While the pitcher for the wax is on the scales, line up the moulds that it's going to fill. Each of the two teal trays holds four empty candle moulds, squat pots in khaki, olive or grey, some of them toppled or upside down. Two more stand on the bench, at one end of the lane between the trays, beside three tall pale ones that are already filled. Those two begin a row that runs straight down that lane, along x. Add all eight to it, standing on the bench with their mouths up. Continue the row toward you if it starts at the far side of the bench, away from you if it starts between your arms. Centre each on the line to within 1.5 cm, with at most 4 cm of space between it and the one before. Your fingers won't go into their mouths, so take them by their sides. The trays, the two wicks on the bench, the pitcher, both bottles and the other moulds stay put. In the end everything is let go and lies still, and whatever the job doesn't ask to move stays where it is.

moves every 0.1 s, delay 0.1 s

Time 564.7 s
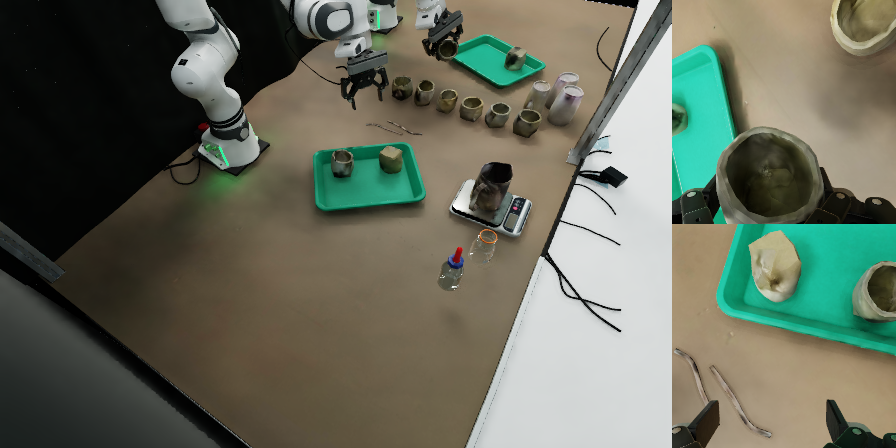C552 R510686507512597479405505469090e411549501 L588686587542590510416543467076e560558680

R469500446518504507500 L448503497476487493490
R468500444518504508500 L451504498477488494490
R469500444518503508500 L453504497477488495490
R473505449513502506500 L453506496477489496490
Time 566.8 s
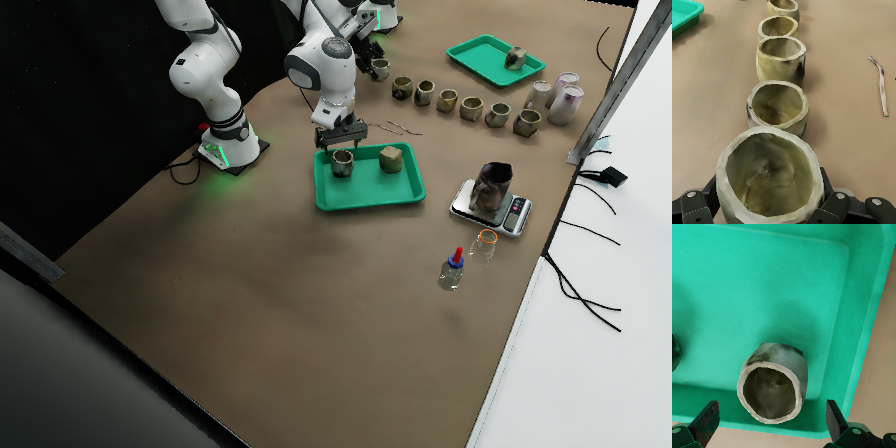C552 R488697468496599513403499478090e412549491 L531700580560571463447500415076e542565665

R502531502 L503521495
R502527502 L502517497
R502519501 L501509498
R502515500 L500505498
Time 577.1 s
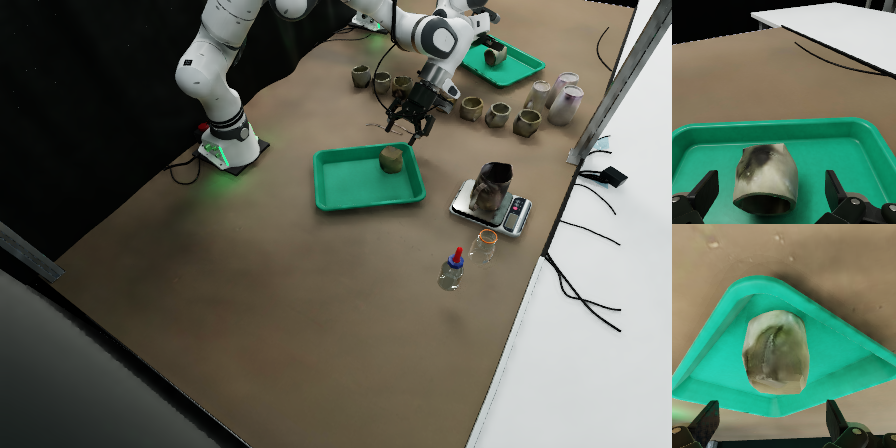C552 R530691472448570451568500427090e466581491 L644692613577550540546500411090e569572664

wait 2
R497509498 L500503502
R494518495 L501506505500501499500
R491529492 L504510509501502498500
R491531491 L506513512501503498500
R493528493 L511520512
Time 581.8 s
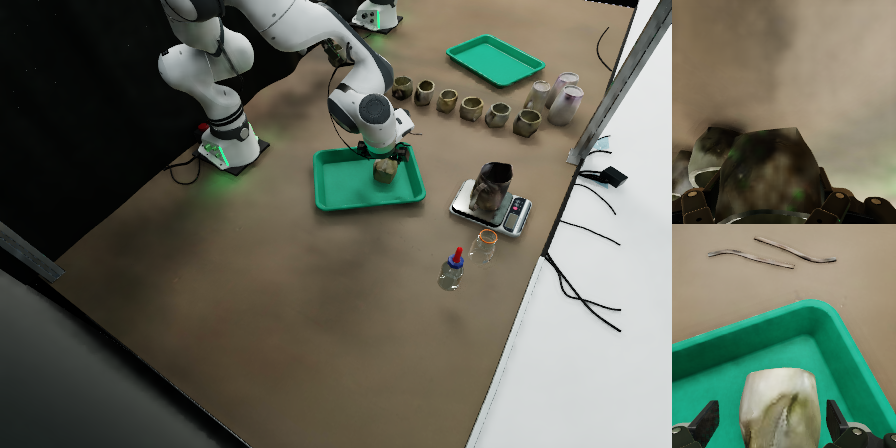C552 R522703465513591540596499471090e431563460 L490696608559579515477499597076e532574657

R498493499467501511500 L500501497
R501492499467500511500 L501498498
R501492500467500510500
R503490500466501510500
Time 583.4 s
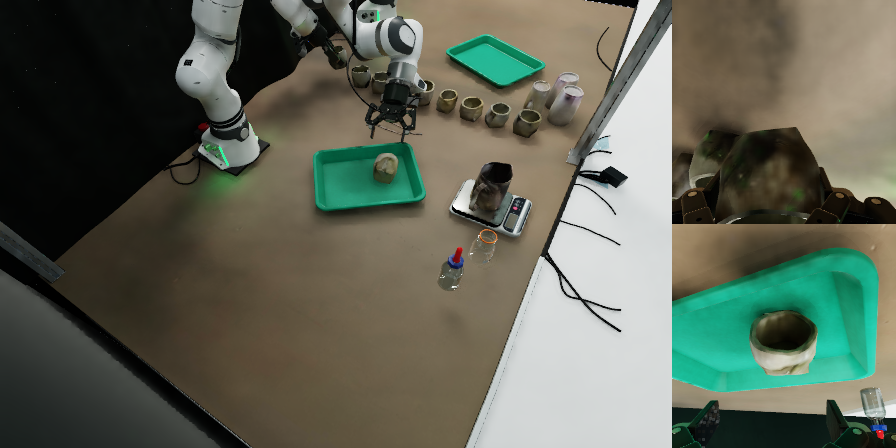C552 R523690469476560424596500471090e455569494 L490697608560579515477500597076e531574656

hold
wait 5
R501503499498501500500 L502508498
R502507497497502501500 L504516497
R503513495495503502500 L506526496
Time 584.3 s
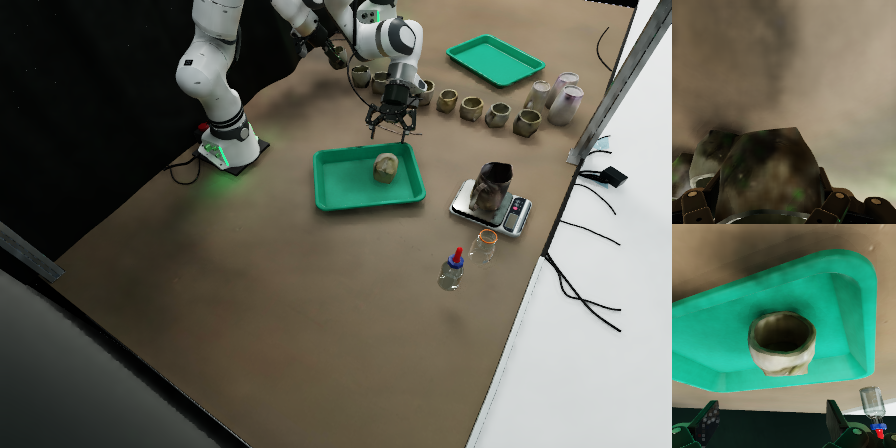C552 R523691468476559423595500470090e456570495 L491698607560579514477500597076e531575655

R504515494494504502500 L506529496
R502523490494504502500 L503523496
R499530488496502501500 L501517497
R497531487 L500509497
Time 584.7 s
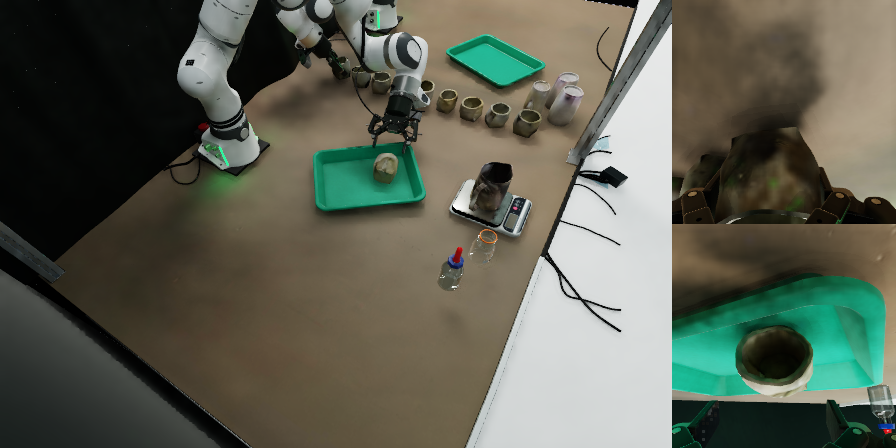C552 R524700465470552420594500465090e463578495 L493708606560579515477499597076e532579652

R496526489 L500506498
R497517493 L499503498500500500515
R498514494 L499503499500500500515
R499508497 L499503499500500500515
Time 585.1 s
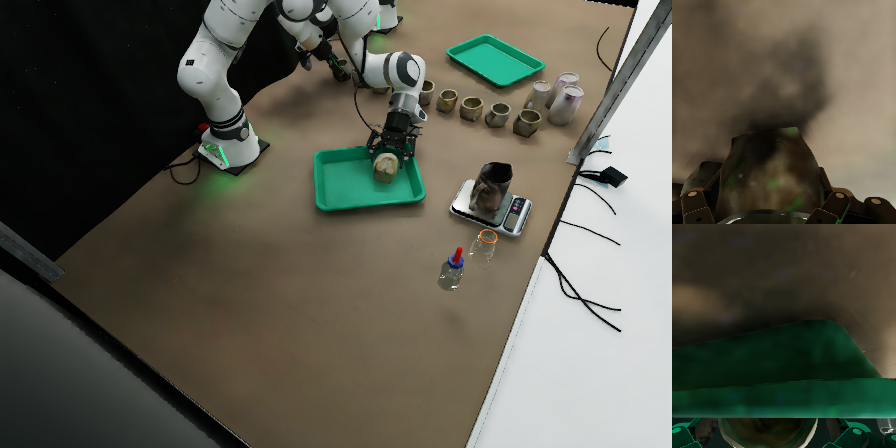C552 R522710461471552420594500465090e468584494 L494710606560579514477500597079e532581651

R500503499 L499502499500500500509
R500500500501501500460 L498498499
R499501500501501500460 L497493499
R499501500501500501460 L497475499
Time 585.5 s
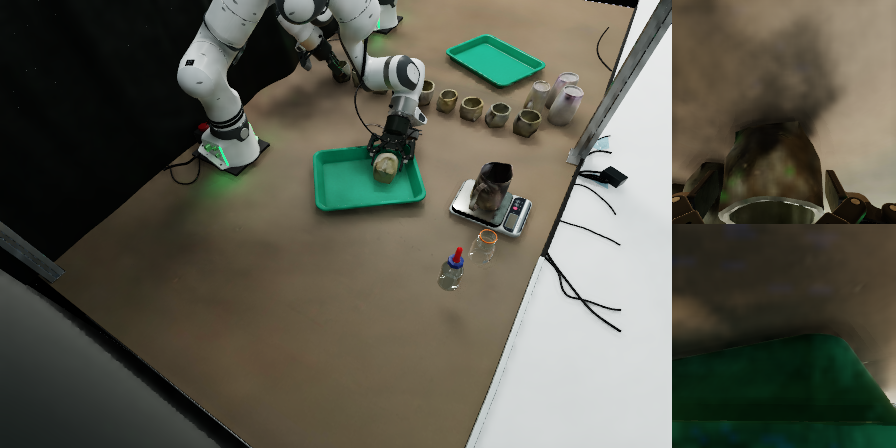C552 R522711460471552420594499465088e468585494 L493710606560579514477500597090e531581651

R499501500500500501460 L498459501
R499497500500500500460 L516445505502498502500
R499494501500500500460 L535444512504497503500
R498480505500500500460 L555454516506494508500
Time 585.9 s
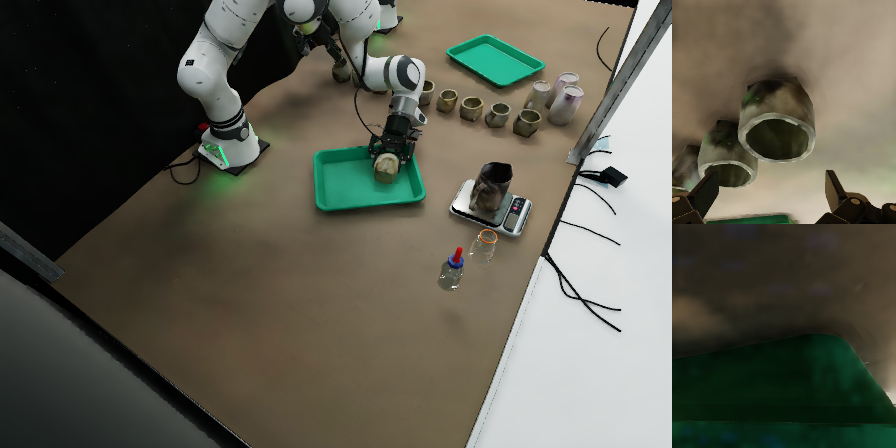C552 R522711460470552420594500465077e468584494 L496692606559579516476498597090e534571660

R496468509 L558463518508493513500
R489458527504499503490 L560468520507492517500
R482457542507499505490 L560467519505491519500
R477464556513497509490 L557465519501492521500
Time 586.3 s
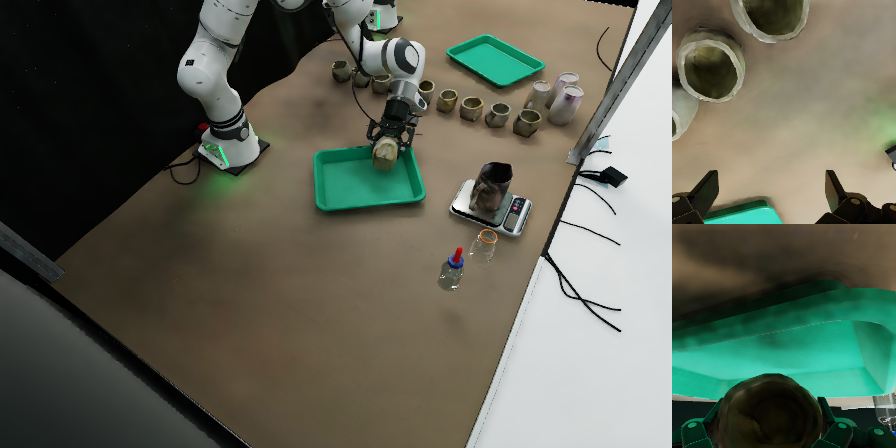C552 R521701465470553420594501466077e463578495 L518678612544585529468485594090e542555681

R476472559517495512490 L555466519499493523500
R475481560521494513490 L556466517495493525500
R475484560523493514490 L558467516493492526500
R475486562524492513490 L558467515490492526500
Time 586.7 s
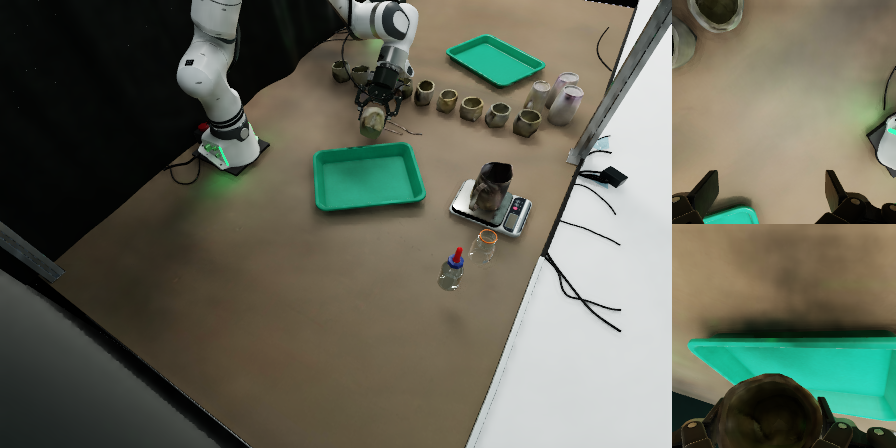C552 R511688493466567434594527478077e452567498 L546661620507595529463475590090e526549712

R476488563524491512490 L557466515487493525500
R475491564524490511490 L556465515483493522500
R475492564524490510490 L557465516481492521500
R475494563524490509490 L557465515479492517500
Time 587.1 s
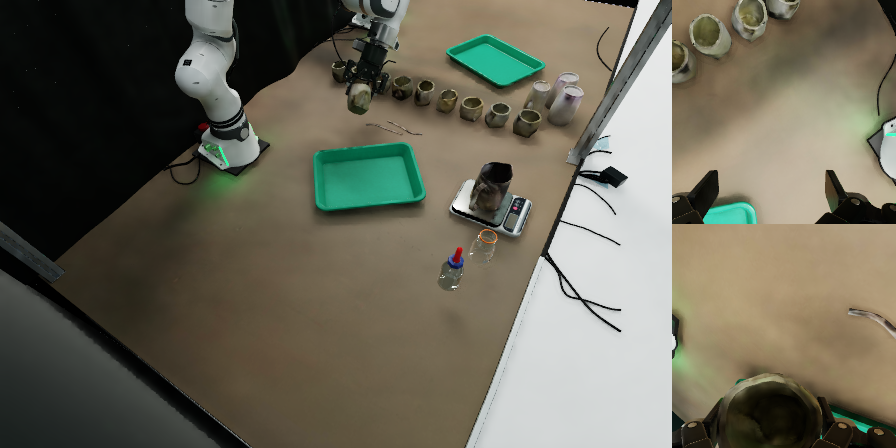C552 R501684521460580455589546505077e445562499 L571646626472596507460481590090e527549719

R475495563524490508490 L558464514478493515500
R475498563524490507490 L551467511484495509500
R475499564525489507490 L546472510491497505500
R476502564525489505490 L531481504497500501500
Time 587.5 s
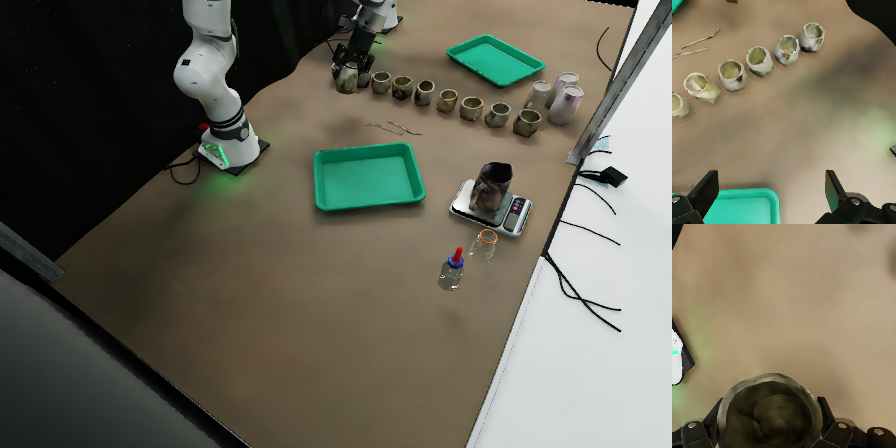C552 R491683548456587479579549536077e442560500 L595632633456587479453498588090e532548722

R476503564525489504490 L519488503
R476505564525489503490 L507496502
R476505564526489503490 L502498500
R477506564526489502490 L500500500
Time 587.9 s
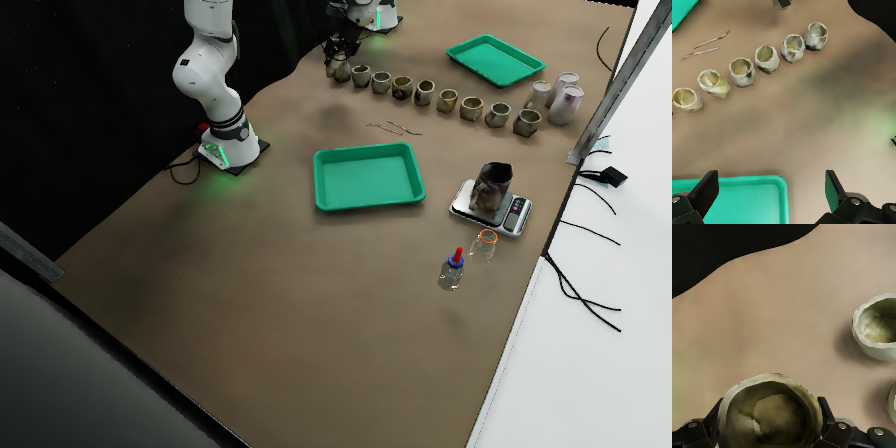C552 R481684576452588504568535565077e444561501 L602628634456587477453499588090e536548720

R476506564526489501490
R476506565523491499490
R477505564520492499490
R480508557513495499490
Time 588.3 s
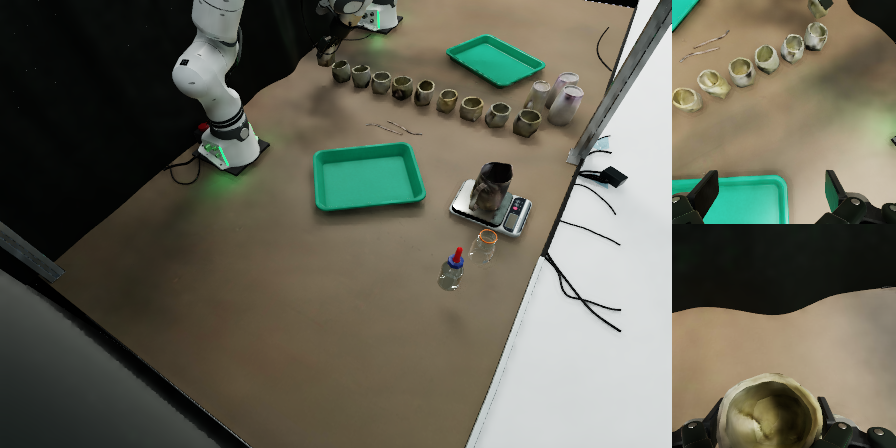C552 R473687600449583524558511581077e451566500 L602628634456587477453499588090e536548720

R484511550507497500490
R494514528
R499515513
R504508500
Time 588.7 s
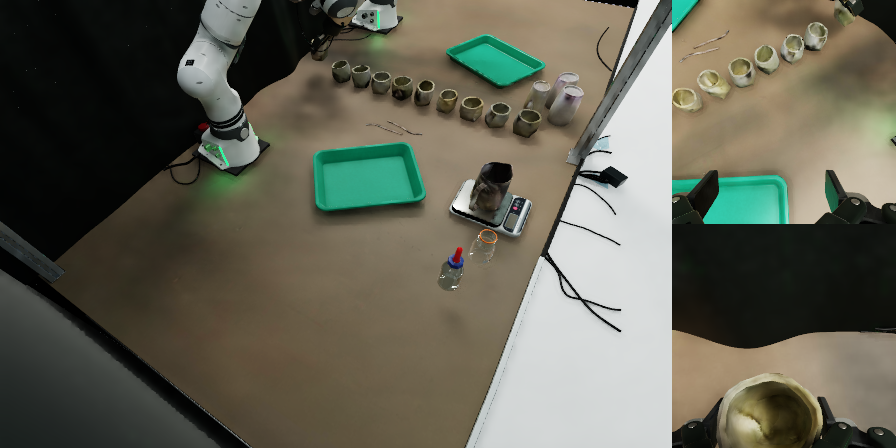C552 R466692620448580532553501585077e459575507 L602628634456587477453499588090e536548720

R501502500
R500497501
hold
hold
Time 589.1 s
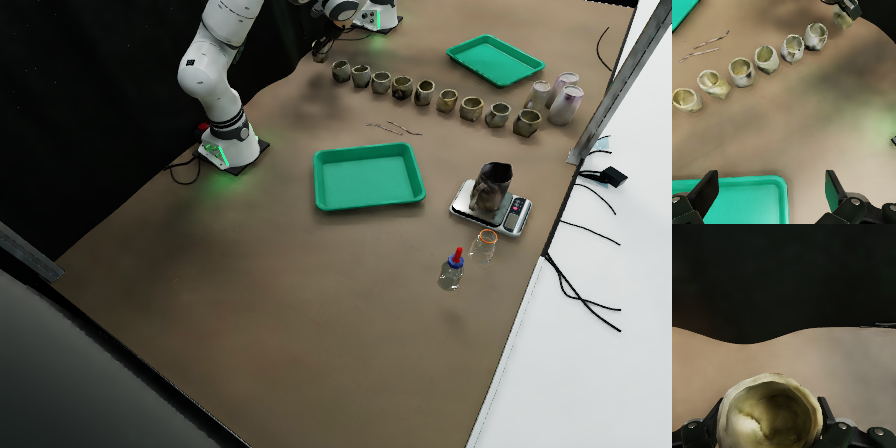C552 R466694620448580532553500585077e460576507 L602628634456587477453499588090e536548720

hold
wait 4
R501508499
R503516498
R504526498
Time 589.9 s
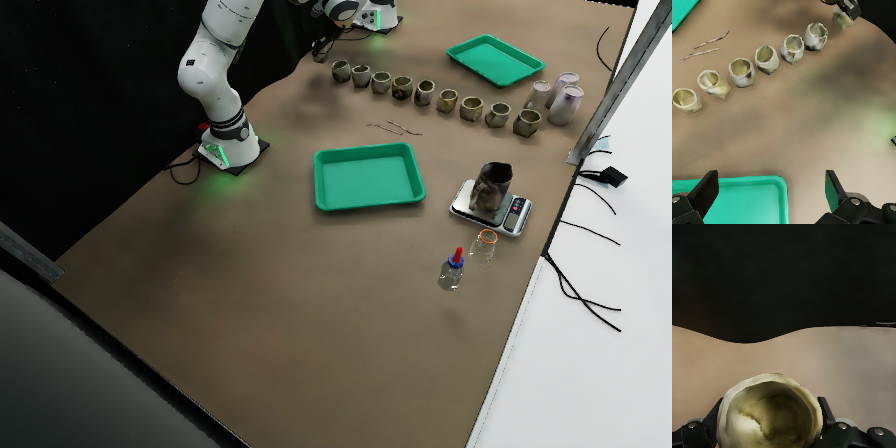C552 R466695620448580532553501585077e461577508 L602628634456587477453499588090e536548720

R505528499
R505523500
R505517501
R503510501
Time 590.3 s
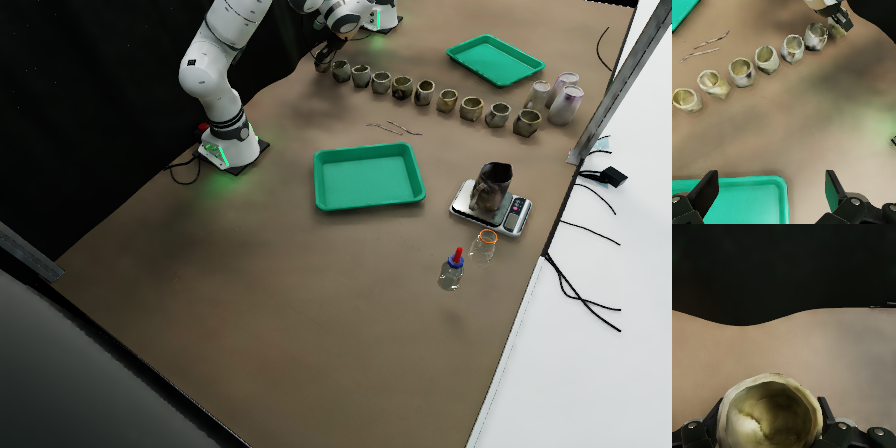C552 R468704619448579532553501585077e464582509 L602628634456587477453499588090e536548720

R501507501
R501504501500500499514
R501503501500500499513
R500503501500500500513
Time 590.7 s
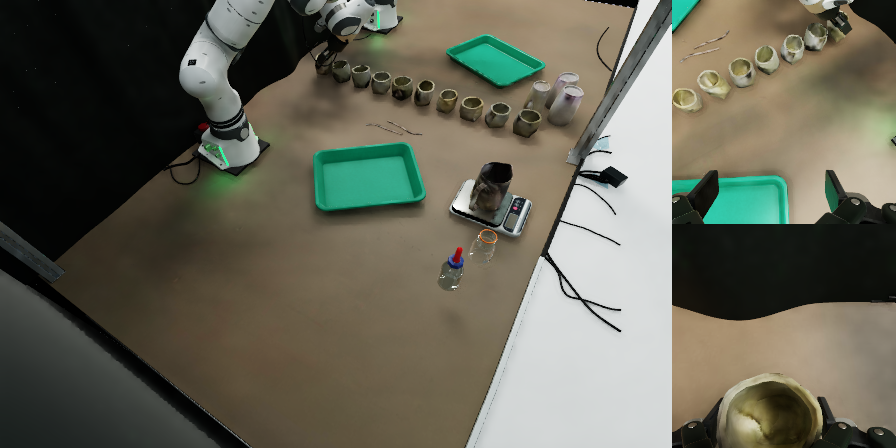C552 R469706619449580532553500585080e465583509 L602628634456587477453499588090e536548720

R500502501500500500508
R502499499
R505494498
R513480491
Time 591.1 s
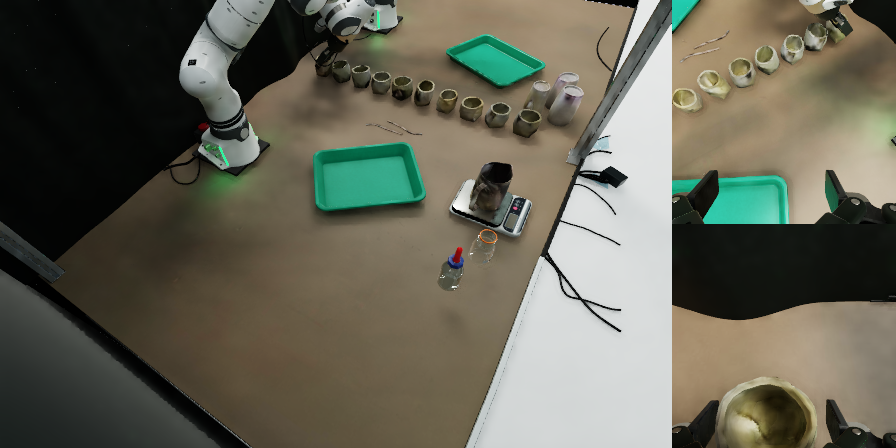C552 R469706619449580532553500585090e465583509 L602628634456587477453499588090e536548720

R518467485
R522458475489501505500
R520457470478501510500
R518464471466502514500
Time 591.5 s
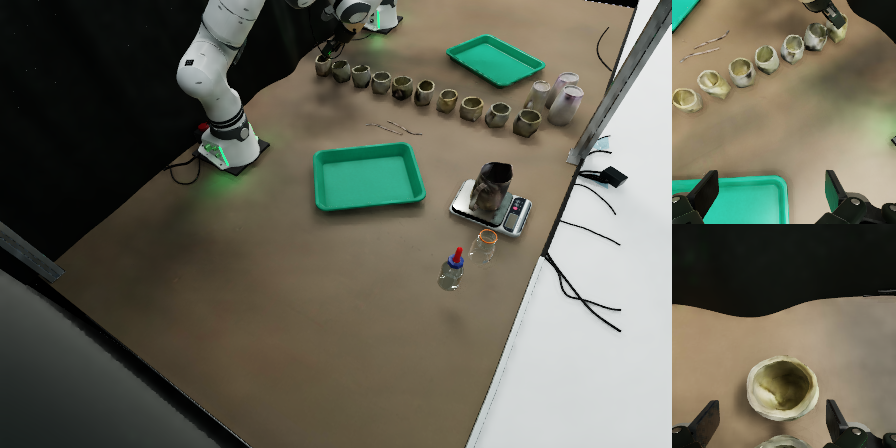C552 R475695612447580528555506584090e462578505 L602628634456587477453499588090e536548720

R515473471459504515500
R517474462458510510500
R522466455459515504500
R523457448475523489500
